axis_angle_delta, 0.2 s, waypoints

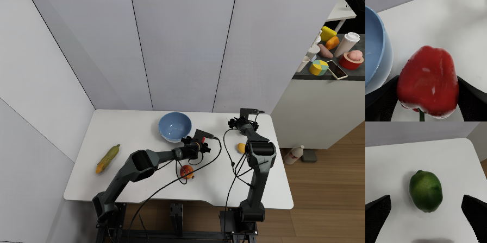R 502 -367 99, 50 -31 -81, -27 -94 19, 99. L 382 -94 88, 63 -15 -76, -33 -94 -10, 71. Camera -170 -36 1091, 57 3 -82, 4 -100 0

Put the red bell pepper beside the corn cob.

right position: 0.0 0.0 0.0; gripper: 10.0
left position: 0.1 0.5 0.9; rotation: -0.71 -0.36 0.61 1.0; gripper: 6.6
